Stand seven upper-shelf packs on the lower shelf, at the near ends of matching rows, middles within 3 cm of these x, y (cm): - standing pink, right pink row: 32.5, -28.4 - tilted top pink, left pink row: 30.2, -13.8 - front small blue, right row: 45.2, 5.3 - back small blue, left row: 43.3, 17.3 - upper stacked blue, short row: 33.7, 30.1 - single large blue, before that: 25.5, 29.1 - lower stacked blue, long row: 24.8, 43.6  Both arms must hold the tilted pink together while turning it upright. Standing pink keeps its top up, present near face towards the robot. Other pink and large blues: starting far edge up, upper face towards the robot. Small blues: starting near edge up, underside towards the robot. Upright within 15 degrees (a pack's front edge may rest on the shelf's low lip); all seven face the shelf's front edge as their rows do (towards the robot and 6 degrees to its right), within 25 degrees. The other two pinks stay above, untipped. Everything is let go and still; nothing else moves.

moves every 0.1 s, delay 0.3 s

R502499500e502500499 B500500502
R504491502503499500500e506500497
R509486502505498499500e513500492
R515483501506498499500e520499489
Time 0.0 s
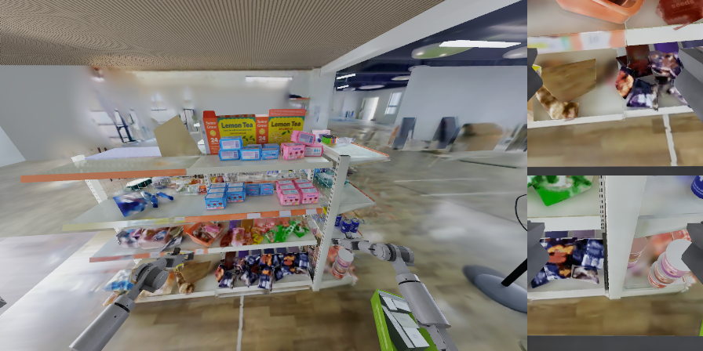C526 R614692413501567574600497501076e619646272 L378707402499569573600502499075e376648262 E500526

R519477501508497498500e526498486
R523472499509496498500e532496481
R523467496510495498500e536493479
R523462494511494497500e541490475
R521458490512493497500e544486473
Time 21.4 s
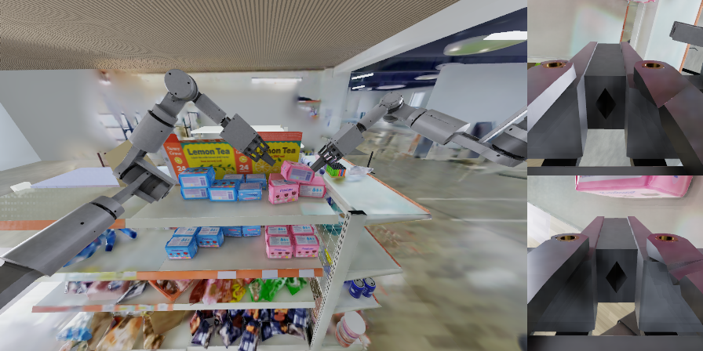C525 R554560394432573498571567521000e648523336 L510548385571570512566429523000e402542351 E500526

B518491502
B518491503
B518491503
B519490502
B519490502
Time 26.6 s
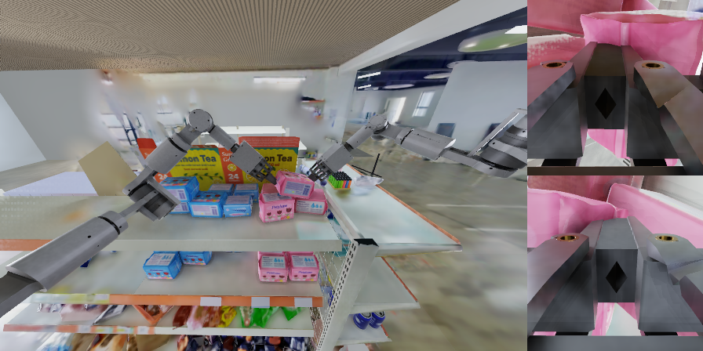C525 R546583401433574500573566519000e647535341 L513576394571570508568429521000e401560355 E500526

R499488496 L501488497
R499485496 L500486496
R499484495 L500485496
R499487495 L501487497
R499493498 L501493498
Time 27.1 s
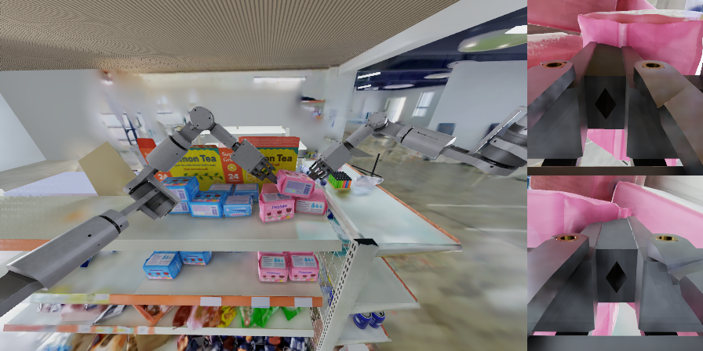C525 R546580400433575500573566518000e647533341 L513573393570571509568430520000e402559355 E500526

R499497499 L501498499
R498498499
R498498499
R499499499
hold
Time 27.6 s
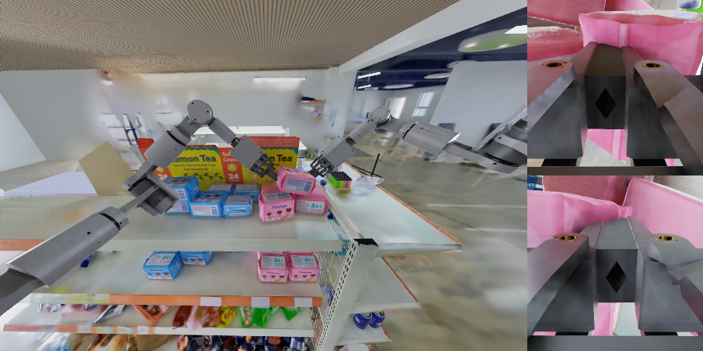C525 R546577399433575500573566518000e647532340 L513570392570571509568430520000e402556354 E500526

R499498499
R499498499
R499499499
R499499499
R498498499
R499498499
hold
R499499499 B496500500
R498499499 B491500500
B487501500
B483502500
B481502500
B480502500
B480502500
B480503500
B480503500
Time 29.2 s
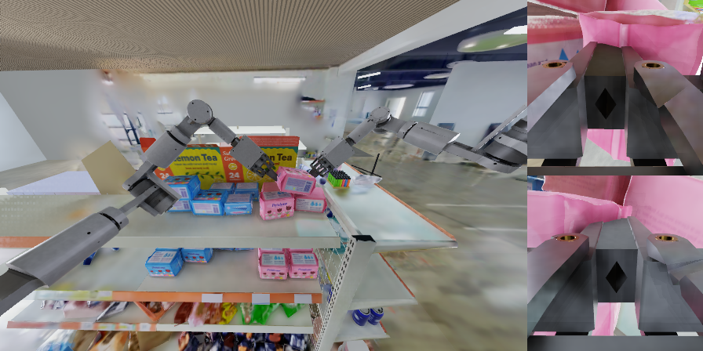C525 R547576393433575501574566517000e647530334 L514569386570571508568430519000e403555350 E500526

B480503500
B480503500
B480503500
B480504500
B480504500
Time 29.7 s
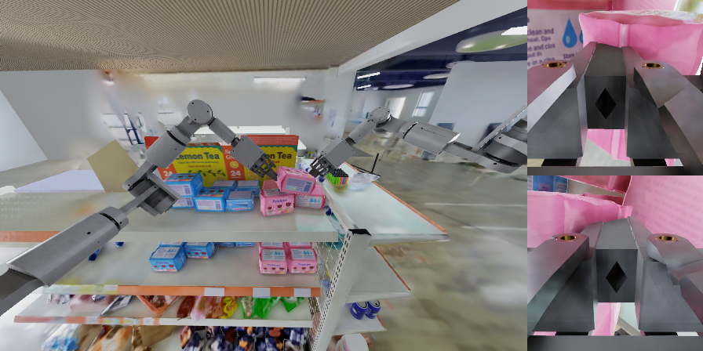C525 R545574395433575500573566518000e646529338 L513567388570571509568430521000e402553350 E500526

B480504500
B480504500
B481504500
B481503500
B481503500
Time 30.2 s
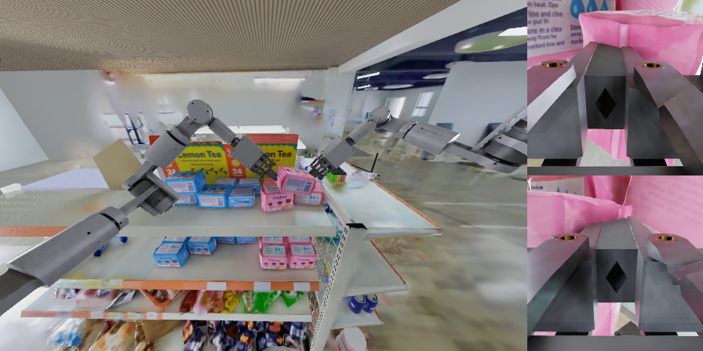C526 R546572393433575500573566518000e647526335 L513565386570571509568430520000e402551348 E500526

B480503500
B480504500
B480504500
B480504500
B480504500
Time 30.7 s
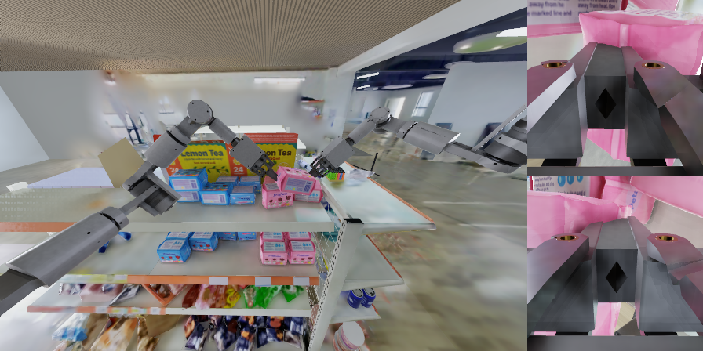C526 R546579397433575500573566517000e646533339 L513572390570571508568430520000e402558353 E500526

B480504500
B480504500
B480503500
B481503500
B481503500
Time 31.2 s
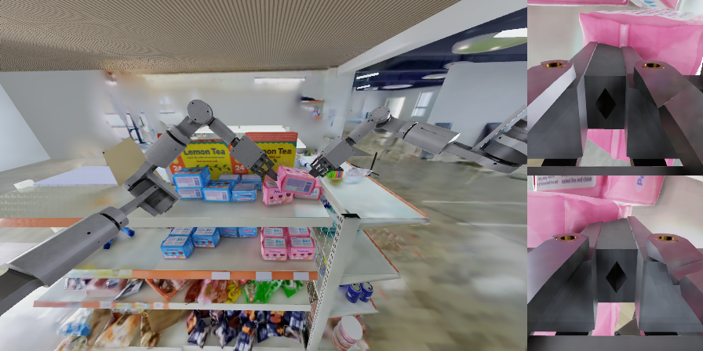C526 R551576393433575500573566518000e651530335 L518569386570571509568430520000e407555349 E500526

B481504500
B480504500
B480504500
B480504500
B485503500
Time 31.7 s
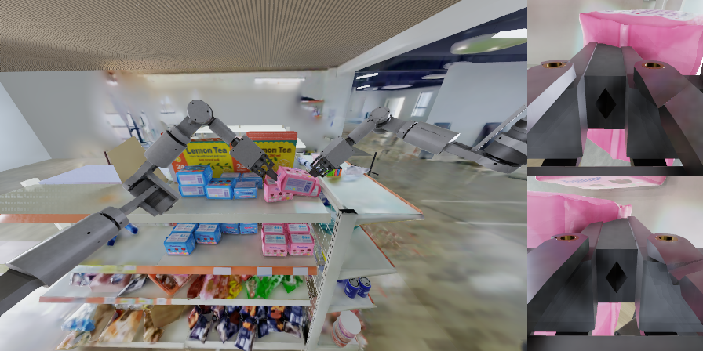C526 R545575394433575500573566518000e646530336 L513568387570571509568430520000e402555350 E500526

B490502500
B495501500
hold
hold
hold
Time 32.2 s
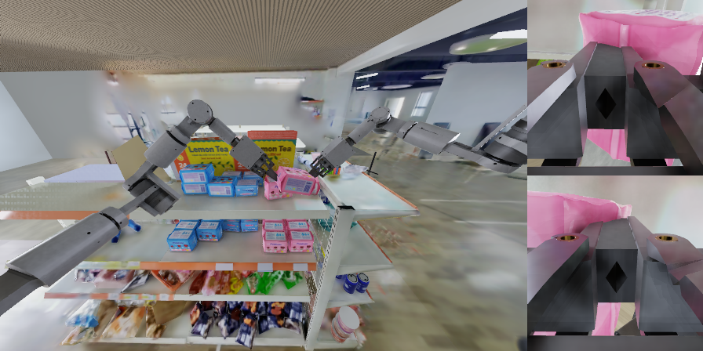C526 R542576397433575500573566518000e643531339 L509569390570571509568430520000e398555354 E500526

R496498494500501501500 L497500496500500498500
R494497489500502501500 L494501492500502497500
R493498488 L493502492501502496500
R492498488501502500500 L494501492501502496500
R492497487 L493503492501502496500
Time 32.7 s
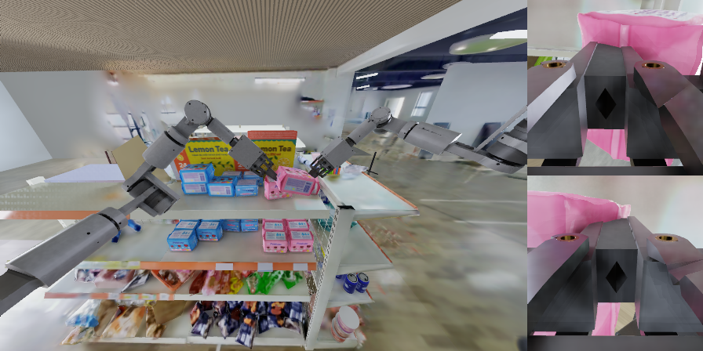C526 R544577391433574501573566517000e648532335 L511570385572569508567428519000e399559350 E500526

R493496488501502501500 L493502491501502496500
R492497488 L493503491501503496500
R492497488500501501500 L493502492500502497500
R492497487501502500500 L493503491500502497500
R492497487 L493502491501502496500
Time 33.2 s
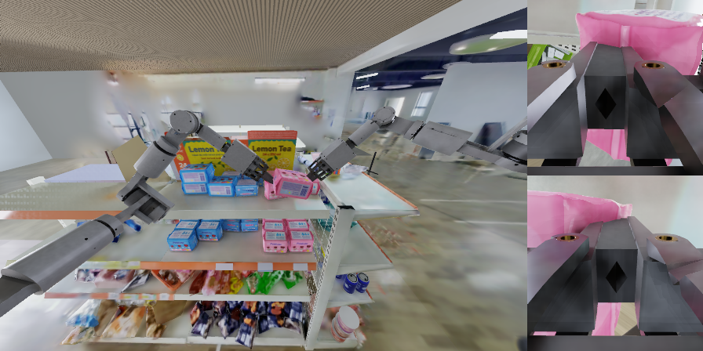C526 R540577385433574504574566515000e652530332 L507571380577563506562423514000e392567349 E500526

R492497488501501501500 L494502491500502496500
R491497488500502501500 L494503491500502496500
R492497488 L494503491501502496500
R492497487501502501500 L493503491501502496500
R491497487 L493502491500503496500
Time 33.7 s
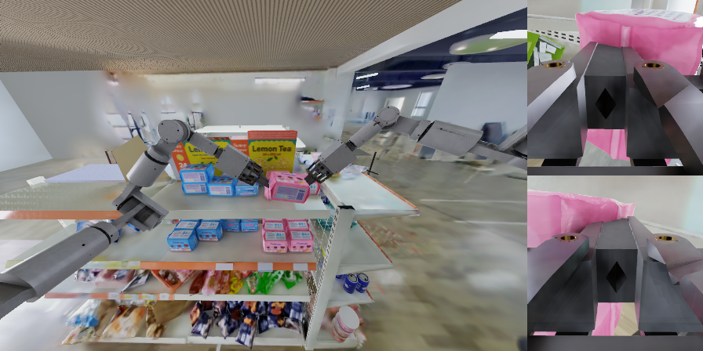C526 R534576383434575508575565513000e651527334 L501571379581558504557419511000e383573352 E500526

R491496488500501501500 L494502492500503497500
R491499489501501501500 L494505492500502497500
R491503490 L493507492501501497500
R491504490501501501500 L493508492501501497500
R490503489 L493508492501502497500
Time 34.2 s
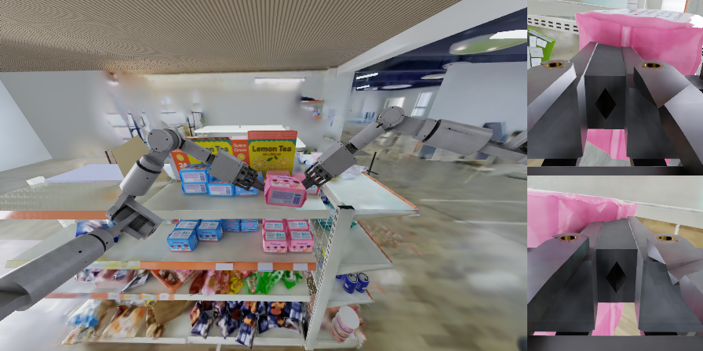C526 R533577373434574510575565511000e655527329 L499575371585553500553415507000e380583345 E500526

R490503490501501501500 L493509492500502497500
R490503490501502502500 L493509493500502497500
R491504490 L494508493501502497500
R492506494501500501500 L495510494
R492508496 L496512497
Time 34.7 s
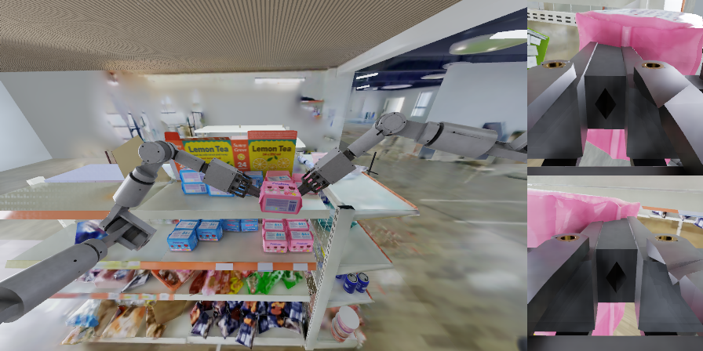C526 R529581368434574513575566510000e656526328 L495580367587548499548413504000e374591342 E500526

R493509497501500501500 L496513498501500499500
R493510497502500502500 L496512497
R492510497 L496512497
R493509497 L495512497500500499500
R493509497501500501500 L495512497
